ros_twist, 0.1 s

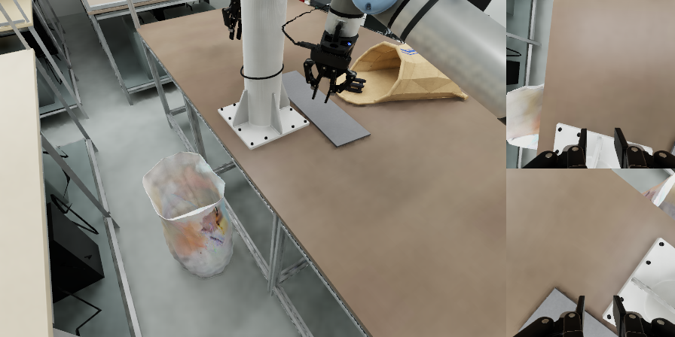R 10 -247 225, -7 7 -100, -55 83 10, 33. L 5 240 230, -25 1 -97, 96 13 -25, 33. Camera -474 -682 634, 34 57 -75, 85 -52 -2

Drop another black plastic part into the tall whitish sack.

right_twist: {linear: {x: 0.000, y: 0.000, z: 0.000}, angular: {x: 0.00, y: 0.00, z: 0.00}}
right_gripper: {position: 0.033}
left_twist: {linear: {x: 0.000, y: 0.000, z: 0.000}, angular: {x: 0.00, y: 0.00, z: 0.00}}
left_gripper: {position: 0.033}
